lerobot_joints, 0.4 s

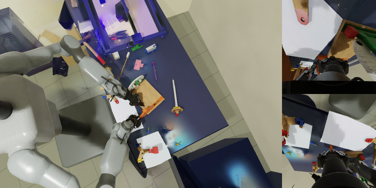R joints 15 38 -84 101 -74 20 -34, 520 -151 39, 47 19 -86, -38 93 0, 10. L joints 7 -65 60 -78 123 -24 10, 572 -82 30, 51 -50 -70, 78 62 12, 0. Camera 461 -308 1344, 9 23 -97, 93 -36 0
{"right_j1.pos": 14.9, "right_j2.pos": 38.2, "right_j3.pos": -83.8, "right_j4.pos": 101.4, "right_j5.pos": -74.4, "right_j6.pos": 20.0, "right_j7.pos": -33.8, "right_grip.pos": 11, "left_j1.pos": 7.2, "left_j2.pos": -65.0, "left_j3.pos": 60.2, "left_j4.pos": -78.0, "left_j5.pos": 123.4, "left_j6.pos": -24.0, "left_j7.pos": 9.6, "left_grip.pos": 0}

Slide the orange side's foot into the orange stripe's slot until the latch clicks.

{"right_j1.pos": 15.0, "right_j2.pos": 39.3, "right_j3.pos": -83.4, "right_j4.pos": 100.0, "right_j5.pos": -73.8, "right_j6.pos": 20.5, "right_j7.pos": -33.4, "right_grip.pos": 0, "left_j1.pos": 7.5, "left_j2.pos": -65.1, "left_j3.pos": 60.5, "left_j4.pos": -77.8, "left_j5.pos": 123.3, "left_j6.pos": -24.3, "left_j7.pos": 9.5, "left_grip.pos": 0}
